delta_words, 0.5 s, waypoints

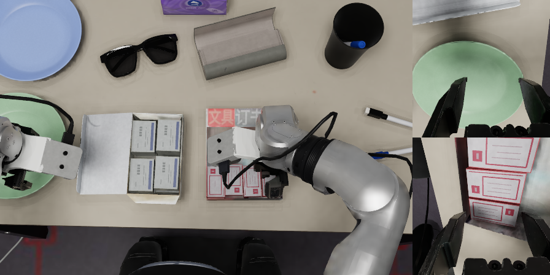R 110 880 150, 8 96 -25, -3 26 97, 60. L -278 826 160, 0 100 -1, -19 -1 -98, 57. Camera 905, 0 97 24, 100 0 0

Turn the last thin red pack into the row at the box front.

R right 34 up 69 tipaway 7 ccw 3 tipleft 2 close 1 L right 0 tipaway 0 close 1
